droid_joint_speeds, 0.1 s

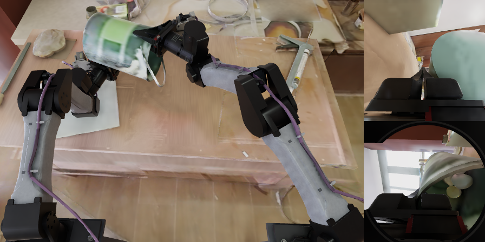R joints 32 161 125 44 -26 93, 552 154 276, 53 84 12, 7 10 -99, 6. L joints 6 169 94 83 30 -88, 611 254 111, 90 -41 12, -15 -4 99, 0. Camera -28 3 759, 49 2 -87, 2 -100 -1

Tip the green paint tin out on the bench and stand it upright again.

[0.02, 0.23, 0.09, 0.27, 0.04, 0.09, 1.00, 0.04, 0.11, 0.12, 0.00, 0.07, 0.10, 1.00]
